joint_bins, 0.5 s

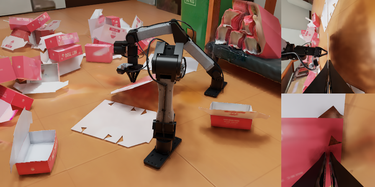R joints 26 138 123 -77 -12 -56, 401 -79 52, -11 18 -98, 98 -14 -14, 12. L joints -69 82 37 16 -26 64, 208 -39 141, 68 -59 -43, -46 10 -88, 1. Camera -385 1084 736, 47 -74 -48, -85 -53 -1

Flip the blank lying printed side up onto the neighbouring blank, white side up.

133 98 96 155 107 104 107 128 127 128 129 128 127 0
